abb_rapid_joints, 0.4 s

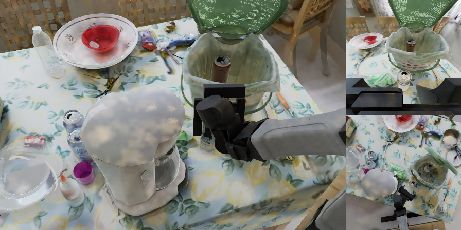R joints 5 89 39 12 41 27, 372 -64 179, 65 -60 -47, -68 -73 0, 74. Camera 79 373 866, 45 -43 -79, -69 -72 0
MoveAbsJ [4.9,89.1,39.3,11.6,40.8,27.4], vmax, fine, tool0;
g_MoveTo 74.0;

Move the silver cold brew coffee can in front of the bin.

MoveAbsJ [1.5,96.4,40.4,19.4,38.0,24.7], vmax, fine, tool0;
